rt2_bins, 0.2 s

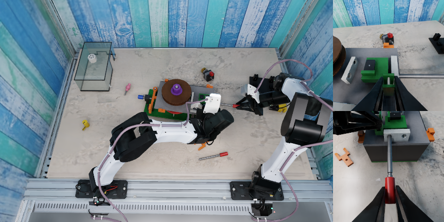R 332 -261 103, 12 78 -61, 99 -17 -1, 14. L 326 -129 123, 92 -14 -38, -14 -99 1, 14. Camera -177 29 949, 49 2 -87, 2 -100 -2

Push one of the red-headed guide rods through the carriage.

0 131 134 128 128 127 126 255 128 128 128 128 128 128 255
